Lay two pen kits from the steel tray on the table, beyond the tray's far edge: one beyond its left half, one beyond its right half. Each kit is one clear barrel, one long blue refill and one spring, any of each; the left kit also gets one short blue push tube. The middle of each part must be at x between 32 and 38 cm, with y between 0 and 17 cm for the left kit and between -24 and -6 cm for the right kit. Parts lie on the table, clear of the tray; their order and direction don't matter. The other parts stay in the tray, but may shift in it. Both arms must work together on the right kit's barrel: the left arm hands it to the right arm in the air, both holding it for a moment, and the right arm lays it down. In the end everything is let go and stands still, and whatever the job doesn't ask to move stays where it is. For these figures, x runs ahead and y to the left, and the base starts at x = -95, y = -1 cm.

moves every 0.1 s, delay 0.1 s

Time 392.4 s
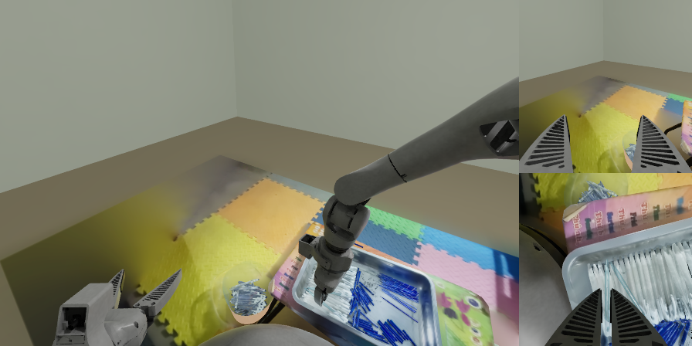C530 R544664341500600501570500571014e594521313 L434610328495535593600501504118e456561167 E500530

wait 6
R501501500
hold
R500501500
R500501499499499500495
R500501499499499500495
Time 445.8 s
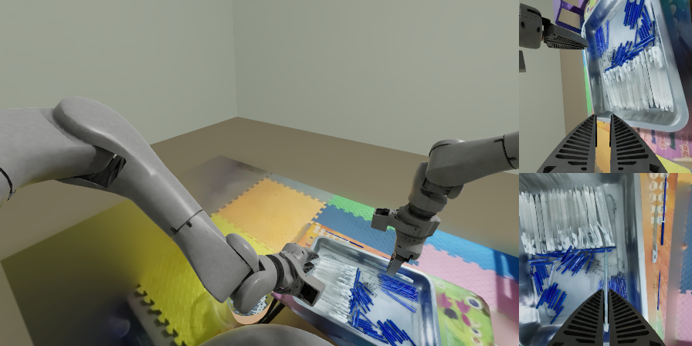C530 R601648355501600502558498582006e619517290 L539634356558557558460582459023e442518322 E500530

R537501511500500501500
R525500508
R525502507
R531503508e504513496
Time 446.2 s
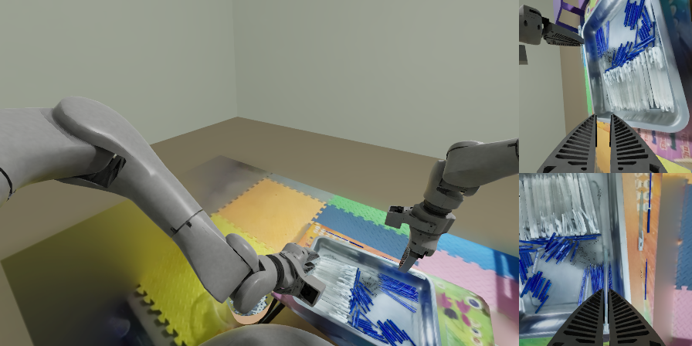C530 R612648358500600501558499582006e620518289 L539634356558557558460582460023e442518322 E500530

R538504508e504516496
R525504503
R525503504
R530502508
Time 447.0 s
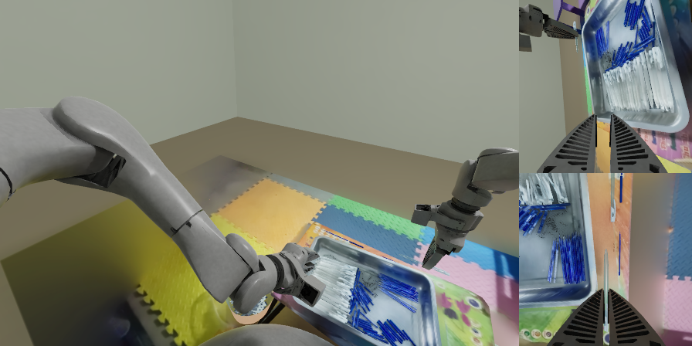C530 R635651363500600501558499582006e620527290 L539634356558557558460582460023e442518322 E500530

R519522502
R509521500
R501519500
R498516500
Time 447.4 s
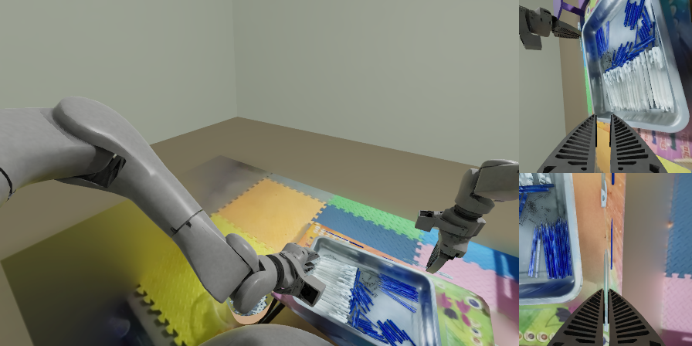C530 R641659364500600500557499582006e618534292 L539634356558557558460582460023e442518322 E500530

R498512502
R498509502
R498507503
R498505503
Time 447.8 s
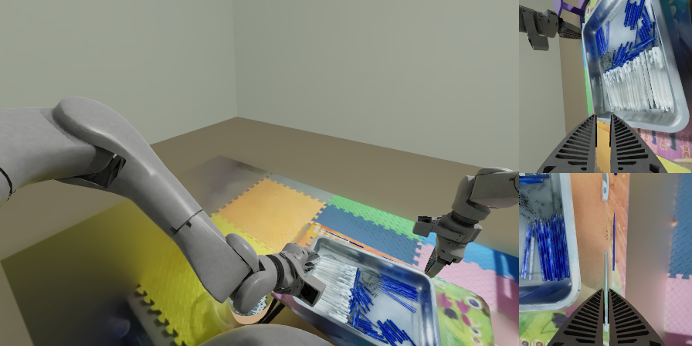C530 R641663363500600500557500582006e617537293 L539634356558557558460582460023e442518322 E500530

R498504503
R498504504
R497503504
R497503503
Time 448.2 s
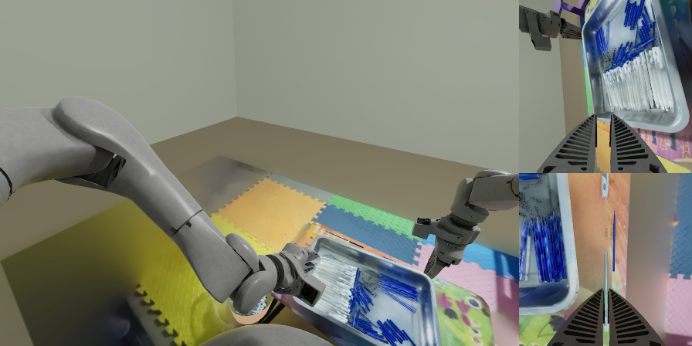C530 R642665363501600500557500582006e616539293 L539634356558557558460582460023e442518322 E500530

R498502503
R498502504
R497501504
R497501503
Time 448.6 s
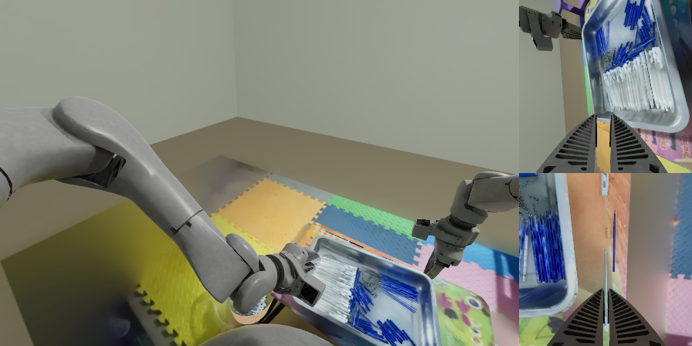C530 R642666363501600500557500582006e616539294 L539634356558557558460582460023e442518322 E500530

R497501503501500501514
R497500503501500501510
R498499504501500501505
R498499503
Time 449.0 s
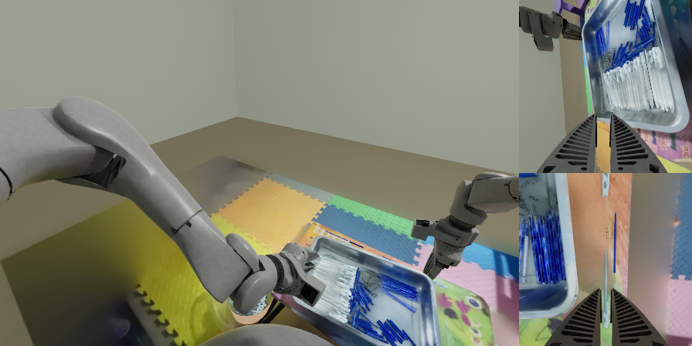C530 R641667363500600500557500582015e616540294 L539634356558557558460582460023e442518322 E500530

R498499503
R498500502
R499500502
hold
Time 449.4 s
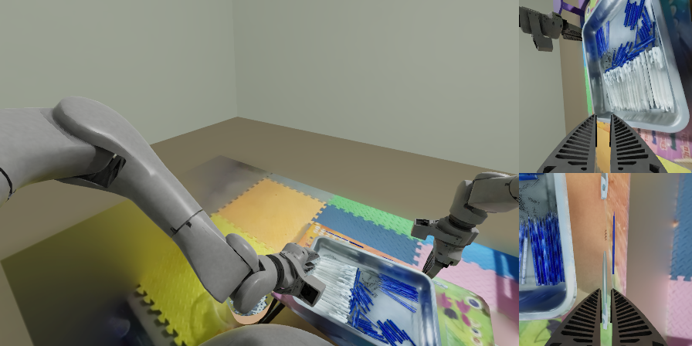C530 R641667364500600501557500582015e616540294 L539634356558557558460582460023e442518322 E500530

hold
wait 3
R500493500
R500486500
R502469499
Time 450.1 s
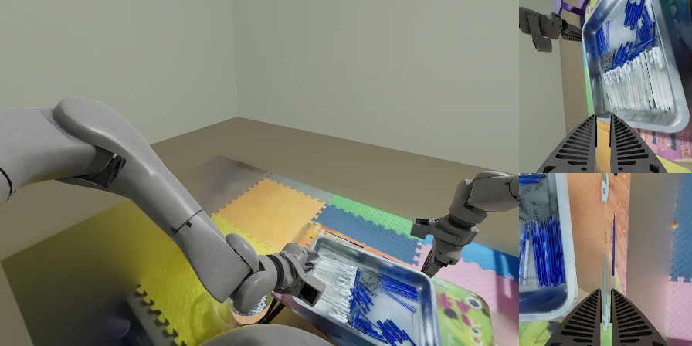C530 R640665364499600501557500582015e617538293 L539634356558557558460582460023e442518322 E500530

R504455499
R502447500
R500447499
R500460500
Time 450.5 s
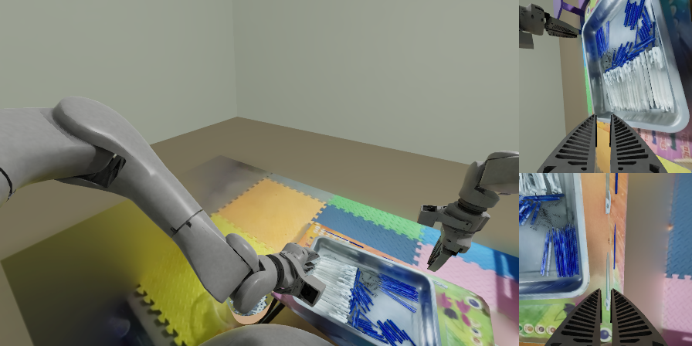C530 R640650362499600500557501582015e620529290 L539634356558557558460582460023e442518322 E500530

R501472501
R503486499
R503494499
R504499498
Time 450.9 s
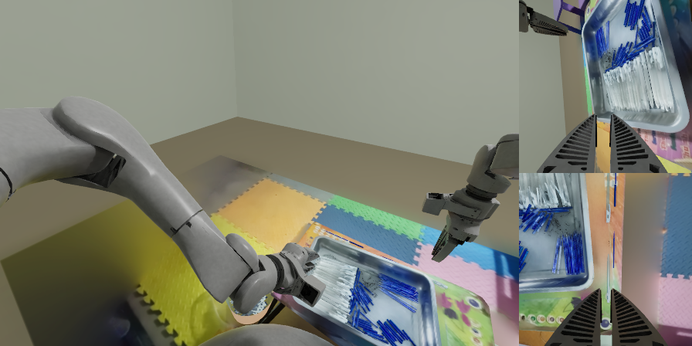C530 R639640363498600501557500582015e621522287 L539634356558557558460582460023e442518322 E500530

R505500497
R505500498
R504500498
R503500499
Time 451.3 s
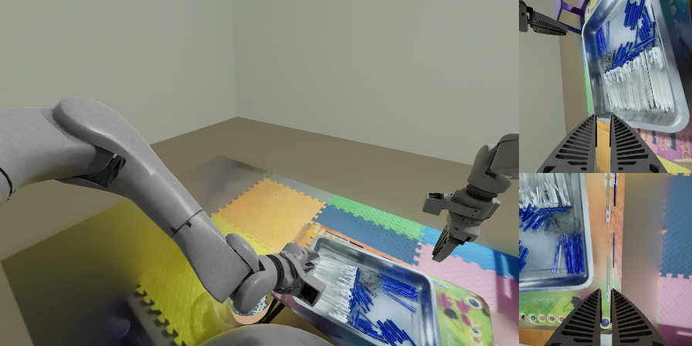C530 R639640363499600501557500582015e621522287 L539634356558557558460582460023e442518322 E500530

R502500499
hold
hold
hold
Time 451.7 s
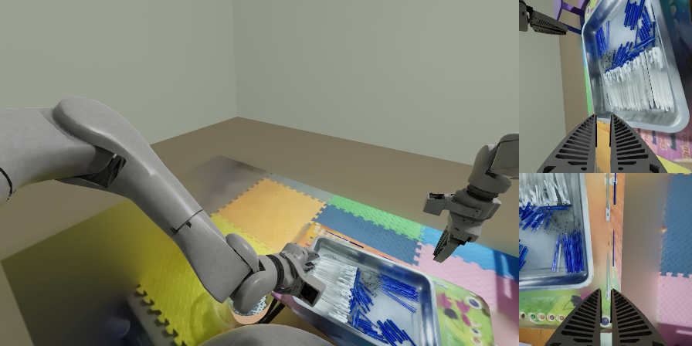C530 R640640362499600501557500582015e621522287 L539634356558557558460582460023e442518322 E500530

hold
hold
hold
hold
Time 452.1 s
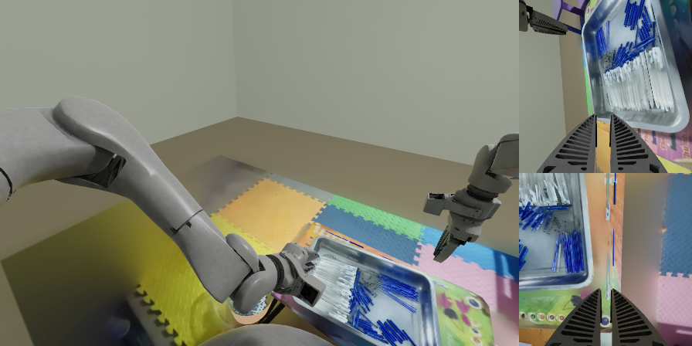C530 R640640362499600501557500582015e621522287 L539634356558557558460582460023e442518322 E500530

hold
hold
hold
hold
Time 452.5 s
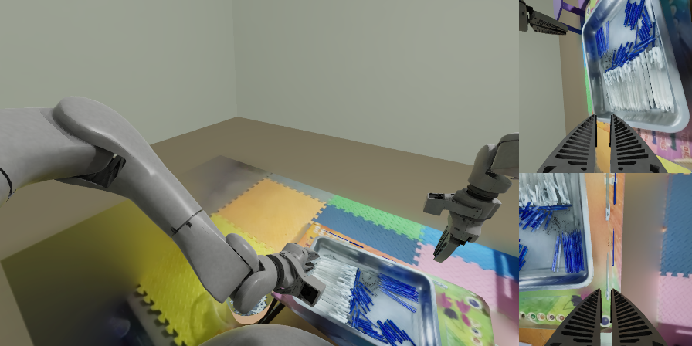C530 R640640362499600501557500582015e621522287 L539634356558557558460582460023e442518322 E500530

hold
hold
hold
hold
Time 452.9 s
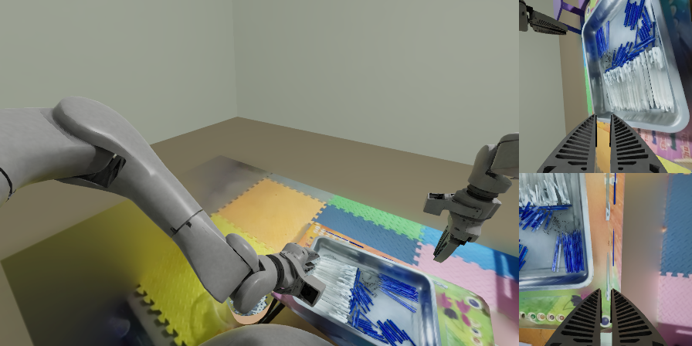C530 R640640362499600501557500582015e621522287 L539634356558557558460582460023e442518322 E500530

done
